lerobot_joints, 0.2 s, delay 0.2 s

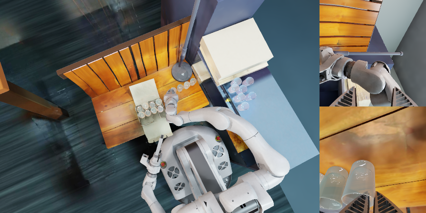R joints 37 9 -141 -69 -10 -29 56, 639 -45 67, 58 -31 -75, 39 92 -8, 7. L joints 89 18 -16 -95 -84 48 -64, 341 172 253, 71 -59 38, -26 28 93, 54. Camera 356 179 1468, 14 -7 -99, -41 -91 0
{"right_j1.pos": 37.2, "right_j2.pos": 9.5, "right_j3.pos": -141.4, "right_j4.pos": -68.8, "right_j5.pos": -9.7, "right_j6.pos": -29.0, "right_j7.pos": 55.7, "right_grip.pos": 6, "left_j1.pos": 88.9, "left_j2.pos": 17.7, "left_j3.pos": -15.6, "left_j4.pos": -94.7, "left_j5.pos": -84.2, "left_j6.pos": 48.5, "left_j7.pos": -64.3, "left_grip.pos": 45}

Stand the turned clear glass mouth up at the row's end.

{"right_j1.pos": 37.3, "right_j2.pos": 9.4, "right_j3.pos": -141.4, "right_j4.pos": -69.3, "right_j5.pos": -10.0, "right_j6.pos": -29.1, "right_j7.pos": 55.8, "right_grip.pos": 23, "left_j1.pos": 88.9, "left_j2.pos": 17.7, "left_j3.pos": -15.6, "left_j4.pos": -94.7, "left_j5.pos": -84.2, "left_j6.pos": 48.5, "left_j7.pos": -64.3, "left_grip.pos": 47}
